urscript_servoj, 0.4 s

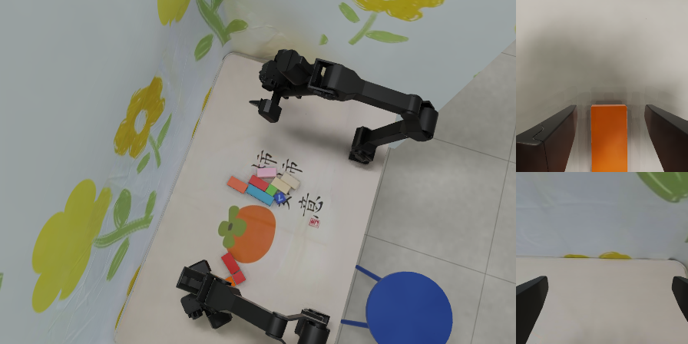R joints 1 70 74 -43 0 0, 355 -278 294, 77 1 -63, 1 -100 -1, 86. L joints -3 96 58 -38 -14 -46, 332 305 51, 24 23 -94, 70 -71 0, 48. Camera 204 155 1316, 7 -20 -98, -95 -31 -1
servoj([0.0094, 1.2193, 1.2919, -0.7573, -0.0043, -0.0004]) # right
rq_move(0) # right
servoj([-0.0528, 1.6687, 1.0055, -0.6708, -0.2528, -0.7994]) # left
rq_move(114) # left

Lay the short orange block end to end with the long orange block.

servoj([-0.1760, 1.7403, 1.1083, -0.6898, -0.2481, -0.7716]) # left
rq_move(115) # left
